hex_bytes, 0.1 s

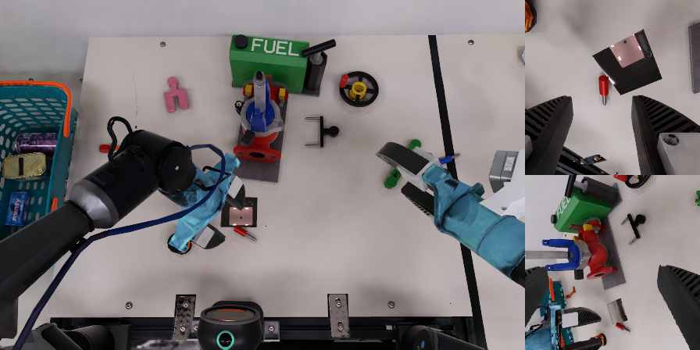R 195 510 153, -44 58 68, 56 77 -29, 93. L -66 640 108, 25 96 -12, 50 -2 87, 52. Camera 709, -1 96 28, 100 1 0

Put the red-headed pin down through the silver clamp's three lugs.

80580C8007F680680700F8047F686780B7FD80A987
